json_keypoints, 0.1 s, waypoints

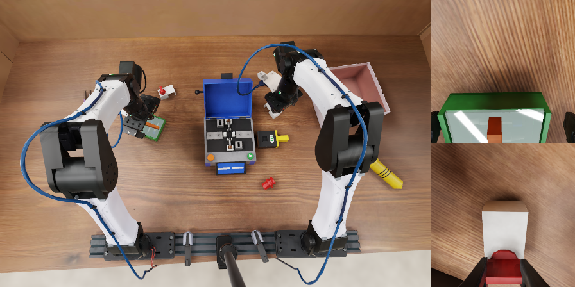R 426 -185 43, -2 0 -100, 53 -85 0, 25. L 383 254 31, 2 -2 -100, 93 -36 3, 95. Camera 63 31 787, 31 -1 -95, -1 -100 0
{"right": {"points": [428.3, -184.5, 162.6, 414.3, -165.8, 42.8, 438.5, -204.2, 42.5]}, "left": {"points": [380.8, 256.2, 151.5, 436.9, 233.8, 32.9, 329.6, 274.6, 30.1]}}

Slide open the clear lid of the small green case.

{"right": {"points": [428.6, -185.4, 162.7, 417.4, -170.8, 42.9, 435.3, -199.1, 42.5]}, "left": {"points": [378.7, 255.4, 137.9, 431.1, 234.1, 17.3, 322.8, 274.4, 18.5]}}
